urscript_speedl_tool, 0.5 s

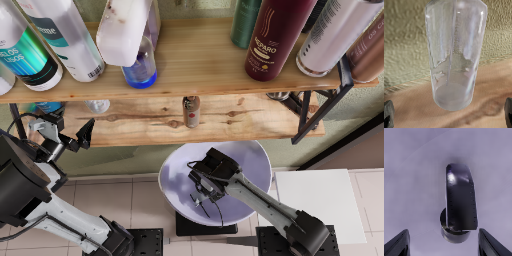R 102 1268 215, 16 98 15, -52 -4 85, 60. L -334 711 326, 37 14 92, 93 -1 -37, 98. Camera 783, 0 93 38, 100 0 0

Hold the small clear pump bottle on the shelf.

speedl(in_tool([0.001, 0.018, -0.096, -0.08, -0.04, 0.17]), a=5) # right
rq_move(139) # right
speedl(in_tool([0.014, 0.008, 0.029, 0.00, 0.00, 0.00]), a=5) # left
rq_move(0) # left
